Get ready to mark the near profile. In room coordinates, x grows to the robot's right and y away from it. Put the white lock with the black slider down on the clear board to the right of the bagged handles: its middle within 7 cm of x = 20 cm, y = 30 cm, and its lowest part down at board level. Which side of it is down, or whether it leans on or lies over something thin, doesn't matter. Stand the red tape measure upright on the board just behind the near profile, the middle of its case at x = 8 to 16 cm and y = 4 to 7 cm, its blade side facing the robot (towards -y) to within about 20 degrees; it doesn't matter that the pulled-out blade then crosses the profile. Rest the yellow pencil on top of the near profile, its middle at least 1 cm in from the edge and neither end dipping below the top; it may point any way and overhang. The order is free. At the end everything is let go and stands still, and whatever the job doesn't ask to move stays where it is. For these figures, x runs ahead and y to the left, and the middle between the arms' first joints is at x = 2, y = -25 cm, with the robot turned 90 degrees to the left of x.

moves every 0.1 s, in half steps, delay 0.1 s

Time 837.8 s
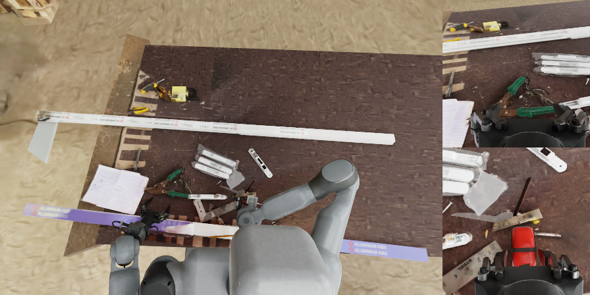C565 R532809314508594534598499480055e602698314 L432786317525560576595500470089e424742173

hold
R500494502500500500509
R500488500500500500509
R500478500500500500506
R500472498
R498470500
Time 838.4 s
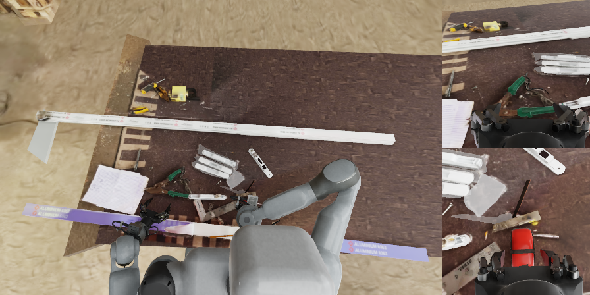C565 R532807315508594534598499480063e603697314 L432786317525560576595500470089e424742173

R498470498
R500470498
R500470500
R498470500
